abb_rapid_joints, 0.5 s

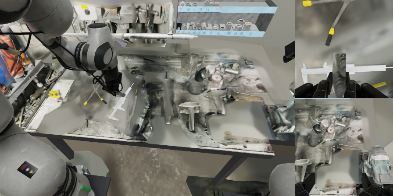R joints -1 -63 -8 -162 -5 128 -5, 355 -376 391, 48 1 -88, 0 -100 -1, 89. L joints -19 8 11 -144 -4 151 -77, 461 269 83, 0 0 -100, 95 -32 0, 27. Camera -103 2 704, 65 12 -75, 13 -99 -4
T_ROB_R: MoveAbsJ [-0.8,-63.1,-8.2,-162.1,-4.8,127.6,-4.9], vmax, fine, tool0;
T_ROB_R: g_MoveTo 88.8;
T_ROB_L: MoveAbsJ [-19.1,7.8,11.0,-143.9,-3.9,151.4,-76.6], vmax, fine, tool0;
T_ROB_L: g_MoveTo 27.1;

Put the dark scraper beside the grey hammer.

T_ROB_L: MoveAbsJ [-20.2,7.1,10.0,-144.1,-3.4,151.0,-76.5], vmax, fine, tool0;
T_ROB_L: g_MoveTo 0.0;
